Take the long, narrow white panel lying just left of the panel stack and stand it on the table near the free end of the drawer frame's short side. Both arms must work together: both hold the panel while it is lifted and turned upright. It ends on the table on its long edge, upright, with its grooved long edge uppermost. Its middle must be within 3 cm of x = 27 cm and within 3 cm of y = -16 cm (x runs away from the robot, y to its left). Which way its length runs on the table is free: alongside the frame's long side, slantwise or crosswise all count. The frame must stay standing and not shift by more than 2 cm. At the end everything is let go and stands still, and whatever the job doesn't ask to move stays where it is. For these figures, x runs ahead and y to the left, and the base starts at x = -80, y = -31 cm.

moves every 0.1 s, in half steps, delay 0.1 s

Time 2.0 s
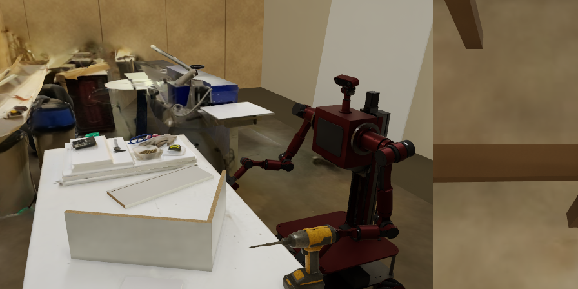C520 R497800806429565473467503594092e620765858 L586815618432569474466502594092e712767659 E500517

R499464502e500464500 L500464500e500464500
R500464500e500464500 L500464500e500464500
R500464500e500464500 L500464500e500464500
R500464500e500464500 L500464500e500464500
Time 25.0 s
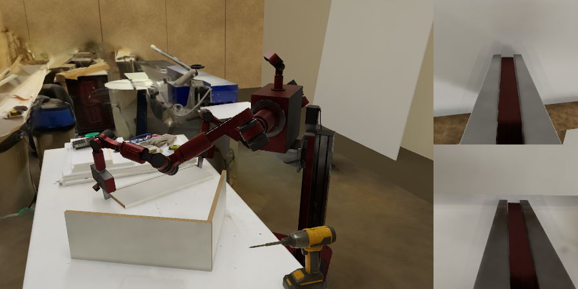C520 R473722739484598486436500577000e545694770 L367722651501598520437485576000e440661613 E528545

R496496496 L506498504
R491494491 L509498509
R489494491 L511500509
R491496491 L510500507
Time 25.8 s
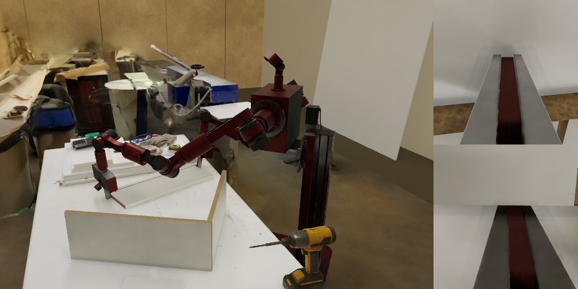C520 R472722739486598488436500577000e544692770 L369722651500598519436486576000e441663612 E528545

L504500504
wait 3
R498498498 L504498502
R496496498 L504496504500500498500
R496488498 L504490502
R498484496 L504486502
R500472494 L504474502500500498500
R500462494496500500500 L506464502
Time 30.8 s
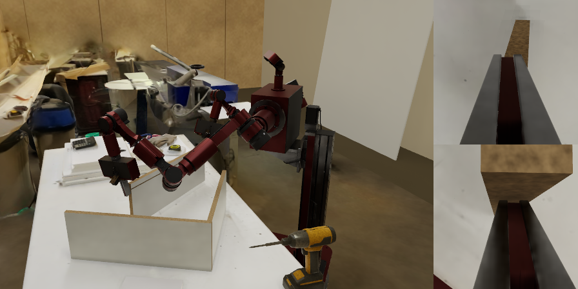C520 R482681695472590466416495554000e545674748 L411681581519598504416514553000e458656567 E528545

R498498496
hold
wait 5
R498500498 L502504502
R498504498 L502506502
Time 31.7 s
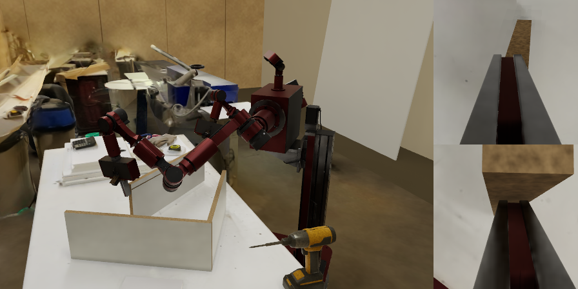C520 R482681695472590466415494553000e544675748 L411681581519598504416514553000e458656566 E528545

R500508498 L500510500
R500510498 L500514500
R500512498 L502514502
R498512498 L502512502
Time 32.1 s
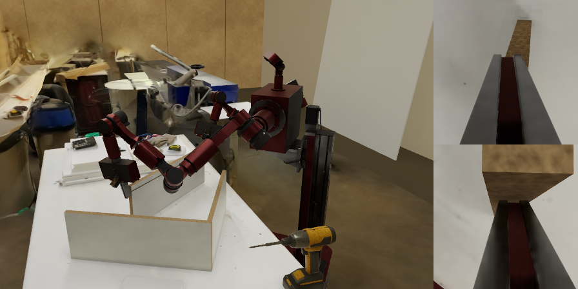C520 R482684695472590466416494553000e545676748 L411684581519598504416514553000e459657566 E528545

R498508498 L500510502e505498492
R498504498 L500506502e505496492
R500500500 L500502498
R502498502 L498502496
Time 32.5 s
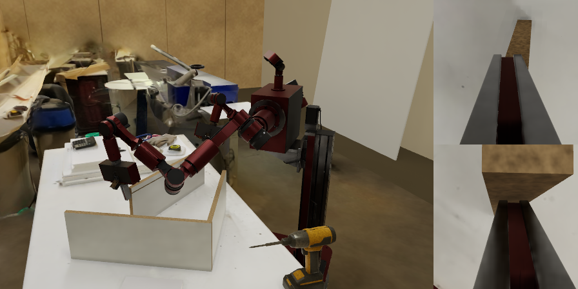C520 R481685695472590466416494553000e546677748 L411686581519598504416514553000e460657565 E528545

R504498502 L498500496
R506500504 L496500494
R505500508 L495500492
R507500513 L493500489
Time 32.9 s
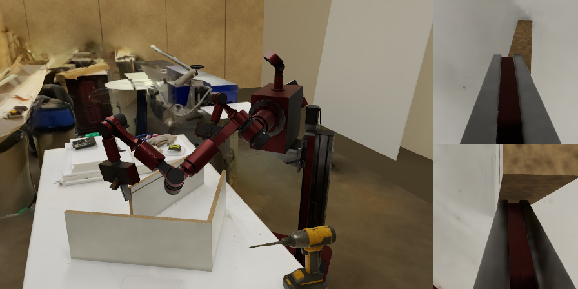C520 R482684695471589465416493553000e546678749 L410686580519598505417514554000e459657565 E528545

R503500508 L495498492
R502500502
hold
hold
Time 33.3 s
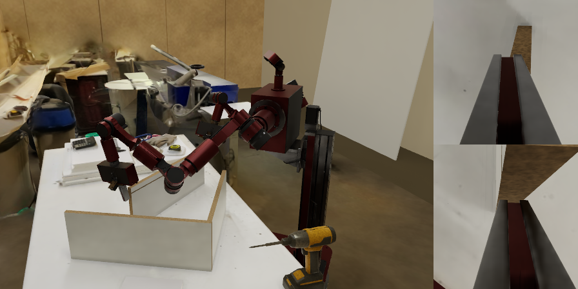C520 R483684696471589465416494553000e546679749 L410686579519598505417514554000e459655565 E528545

hold
R505496508500500500540 L496498494500500500540
R509492515500500500540 L493494487500500500540
R514484523500500500540 L487484481500498500540
R516478527500500500540 L486476477500498500540
R516470527500500500537 L486468477500500500536
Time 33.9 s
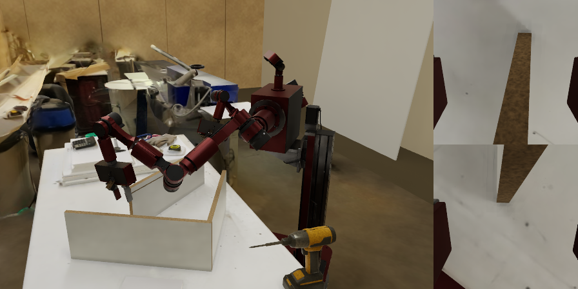C520 R486681701471589465415494553075e546679750 L407683575520598505417514553076e458651564 E528545

R516464527500500500517 L486462477500500500516
R512466521 L487464483
R509468515 L491468487
R507478511 L495478492
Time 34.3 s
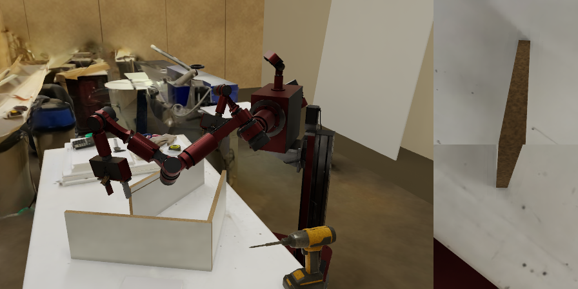C520 R488675706471589465416494553092e544677751 L405676571519598505417514553092e457645564 E528545

R504486506 L496486494
R502494502 L498494498
hold
hold
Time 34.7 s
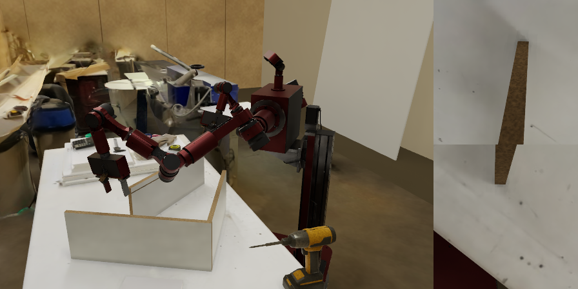C520 R489673707471589465416494553092e543676751 L404674571519598505416513553092e456643564 E528545

hold
hold
hold
hold
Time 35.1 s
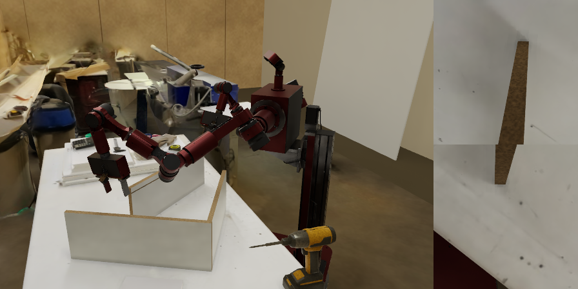C520 R489673707471589465416494553092e543676751 L404674571519598505417514553092e456643564 E528545

hold
hold
hold
hold
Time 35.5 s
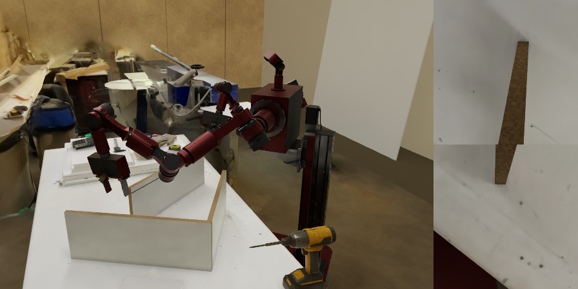C520 R489673707471589465416494553092e543676751 L404674571519598505417514553092e456643564 E528545

hold
hold
hold
hold
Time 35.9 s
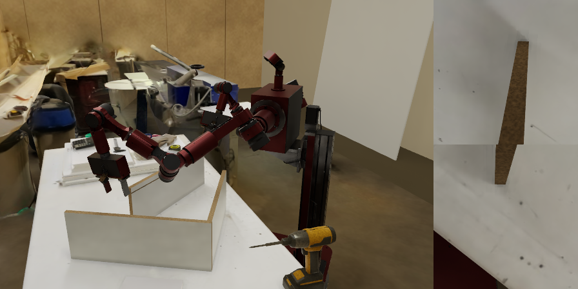C520 R489673707471589465416494553092e543676751 L404674571519598505417514553092e456643564 E528545

done
